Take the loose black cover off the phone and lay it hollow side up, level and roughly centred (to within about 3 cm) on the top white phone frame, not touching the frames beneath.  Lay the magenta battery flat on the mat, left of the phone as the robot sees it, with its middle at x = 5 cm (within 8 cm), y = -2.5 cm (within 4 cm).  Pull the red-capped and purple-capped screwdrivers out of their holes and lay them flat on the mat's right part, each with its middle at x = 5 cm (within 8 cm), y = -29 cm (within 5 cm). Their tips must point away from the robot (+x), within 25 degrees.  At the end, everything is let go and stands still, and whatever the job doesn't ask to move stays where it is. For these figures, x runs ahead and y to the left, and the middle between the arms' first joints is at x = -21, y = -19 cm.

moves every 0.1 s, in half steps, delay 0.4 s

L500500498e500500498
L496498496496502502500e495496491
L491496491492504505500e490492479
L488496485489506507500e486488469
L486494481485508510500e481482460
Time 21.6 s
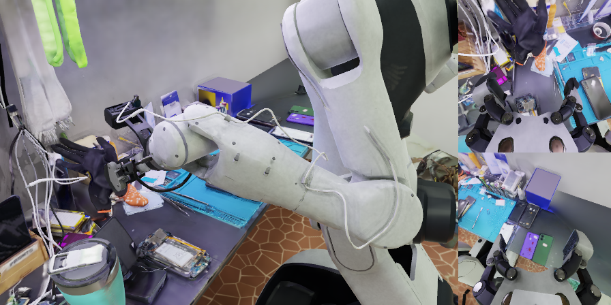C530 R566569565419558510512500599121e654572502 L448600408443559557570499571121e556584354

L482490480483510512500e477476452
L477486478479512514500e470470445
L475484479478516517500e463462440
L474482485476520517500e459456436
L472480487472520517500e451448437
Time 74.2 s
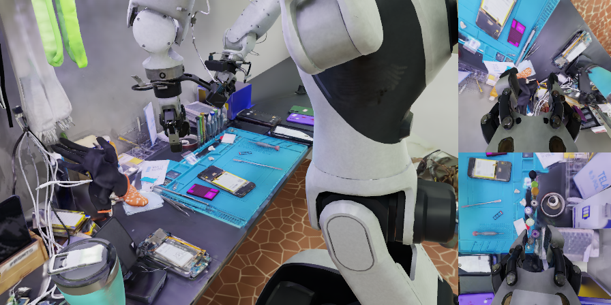C530 R487608520467575442413500550034e563504547 L470591420509600501508500400055e495464384

hold
hold
hold
R500502500500500500466
R500502500500500500466
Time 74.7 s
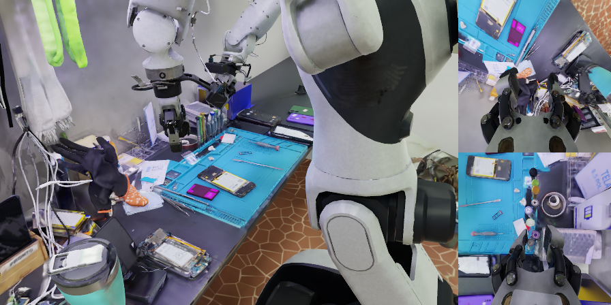C530 R487610519467575442413500550034e561504547 L470591420509600501508500400055e495464384

R500500500500500500479
R500500500500500500485
R500500500500500500485
R500500500500500500485
R500492500
R500484498
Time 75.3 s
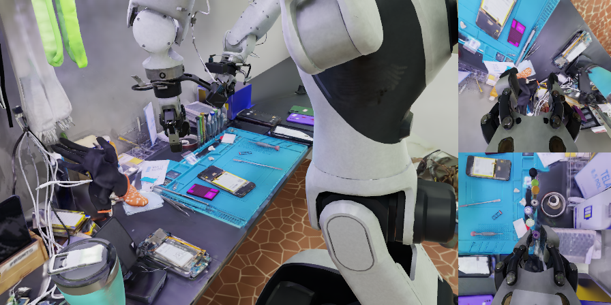C530 R487610519467575442413500550016e561504547 L470591420509600501508500400055e495464384

R498472496
R498464496
R503460494
R509462491
R511472491
R511480491
R508490495
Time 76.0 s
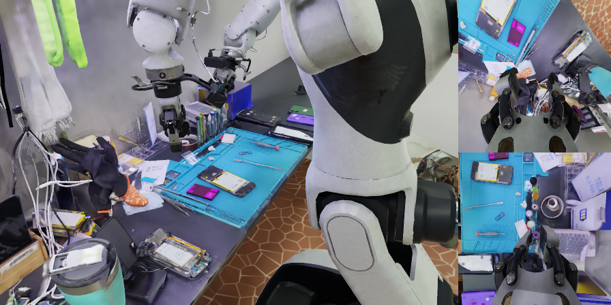C530 R487604519467575442413500550016e563501546 L470591420509600501508500400055e495464384

R502494500
hold
hold
hold
hold
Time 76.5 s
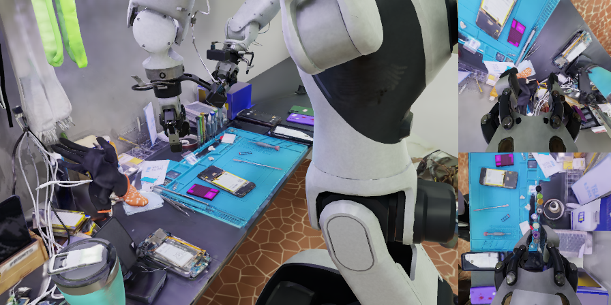C530 R489599517467574442413500550016e566496546 L470591420509600501508500400055e495464384

R506500495
R511502493
R517502490502498500490
R523502487504496500490
R524504485508488503490
R524504485513484505490
R522504483517480504490
R520504484521476504490
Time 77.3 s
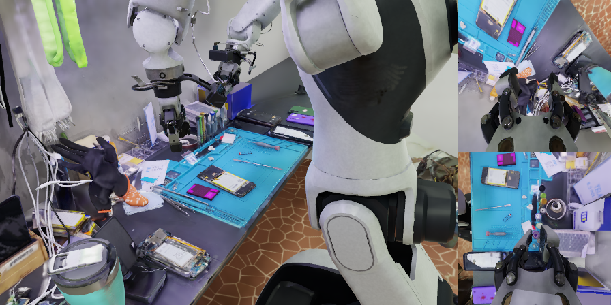C530 R492599515467575443413500549016e567495546 L470591420509600501508500400055e495464384

R518504484523472505490
R518502484523470505490
R518504482523470505490
R516504482525468507490
R518506482525468507490
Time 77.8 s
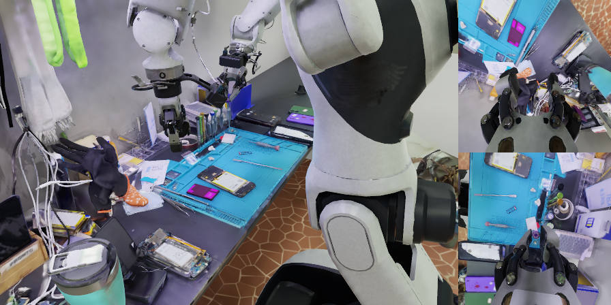C530 R498601512474582449406491533016e568491544 L470591420509600501508500400055e495464384

R518506484523470505490
R520506484523470505490
R518508482523470505490
R520510482523470505490
R520510482523472505490
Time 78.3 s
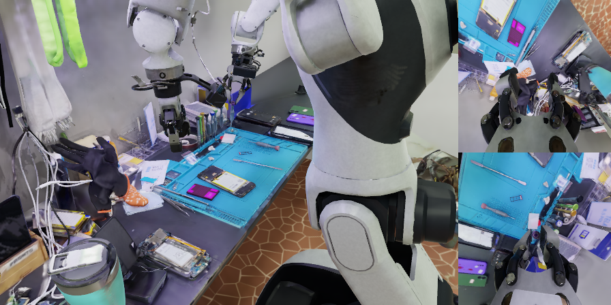C530 R503603508482591462402481503016e566485538 L470591420509600501508500400055e495464384

R520510482521474506490
R518510482521472506490
R520512484521474504490
R520512484519474504490
R520514484519474504490
